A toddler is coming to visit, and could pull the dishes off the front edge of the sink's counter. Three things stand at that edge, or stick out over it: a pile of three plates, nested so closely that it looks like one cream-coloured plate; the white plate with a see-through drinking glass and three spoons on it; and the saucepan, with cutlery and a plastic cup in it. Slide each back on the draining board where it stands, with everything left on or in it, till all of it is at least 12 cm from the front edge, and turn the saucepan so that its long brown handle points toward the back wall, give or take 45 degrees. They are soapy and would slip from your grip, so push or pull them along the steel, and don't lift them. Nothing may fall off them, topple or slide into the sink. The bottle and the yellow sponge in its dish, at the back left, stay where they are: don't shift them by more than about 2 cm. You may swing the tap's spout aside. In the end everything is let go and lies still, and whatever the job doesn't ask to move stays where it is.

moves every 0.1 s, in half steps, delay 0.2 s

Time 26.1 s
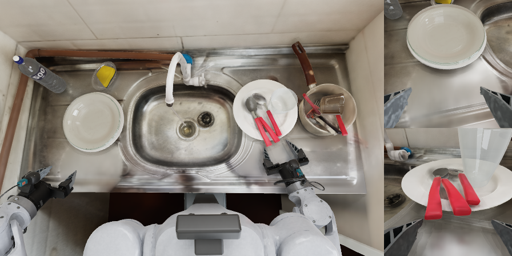C578 R562711279475538589596500527080e571661149 L386689256510579560599500483083e417632149

R551450453490488497500
R544460467492490494500
R532476476492492494500
R517490487494496498500
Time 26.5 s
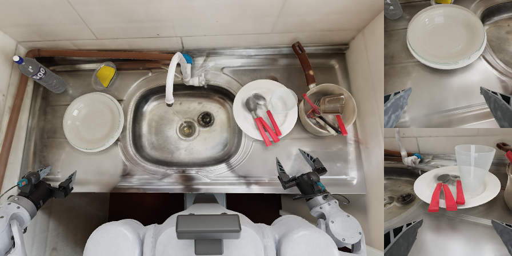C578 R569700270468539586594500535080e569648145 L386689256510579560599500483083e417632149

R508502493
R502504496
R502504496
R502504496
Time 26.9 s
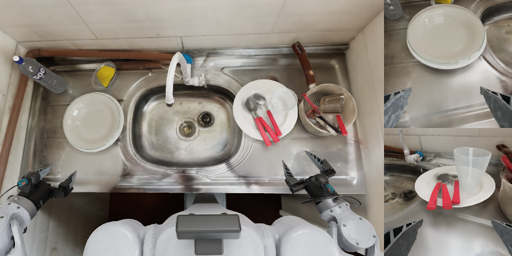C578 R572698268466542584593499538080e570644145 L386689256510579560599500483083e417632149

R502504496
R502504496
hold
hold
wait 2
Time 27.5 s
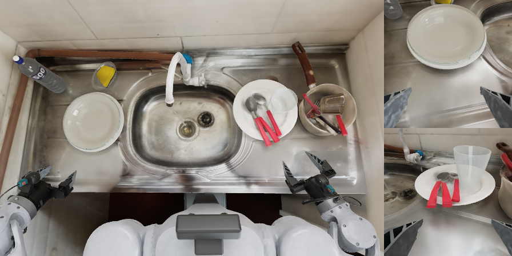C578 R572698268466542584593499538080e570644145 L386689256510579560599500483083e417632149

hold
hold
hold
hold
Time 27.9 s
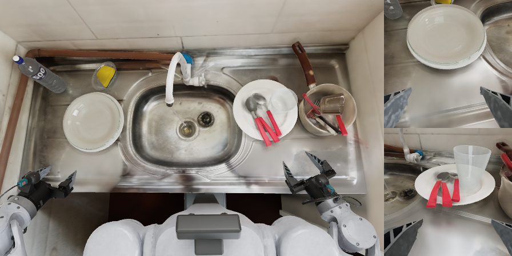C578 R573698268466542584593499537080e570644145 L386689256510579560599500483083e417632149

hold
hold
hold
hold
